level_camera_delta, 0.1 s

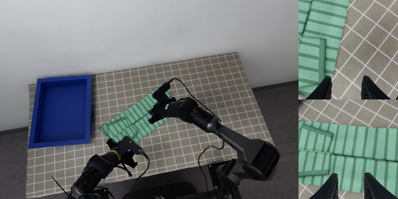R 17 821 289, -49 82 28, 68 16 72, 24. L -80 868 140, 34 85 41, 75 2 -66, 27. Camera 1036, 0 93 38, 100 0 0

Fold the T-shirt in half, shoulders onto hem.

R460514502493497499499 L494496480512497490501
